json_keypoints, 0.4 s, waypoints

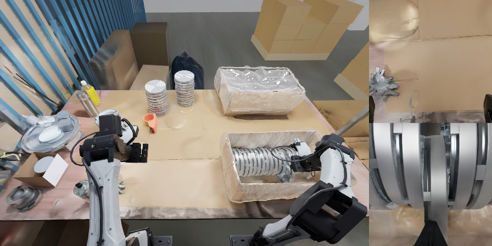R 285 -439 151, 29 2 -96, 1 -100 -1, 0. L 275 271 297, 46 -1 -89, -3 -100 0, 98. Camera -43 69 838, 66 0 -75, -1 -100 0
{"right": {"points": [250.4, -441.2, 266.1, 285.3, -429.1, 151.5, 285.6, -449.1, 151.2]}, "left": {"points": [220.3, 272.5, 404.0, 273.4, 211.8, 297.4, 277.2, 329.8, 297.5]}}

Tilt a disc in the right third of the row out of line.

{"right": {"points": [241.3, -440.8, 272.2, 265.4, -429.8, 154.7, 265.7, -449.8, 154.6]}, "left": {"points": [220.3, 272.5, 404.1, 273.4, 211.8, 297.4, 277.2, 329.8, 297.5]}}
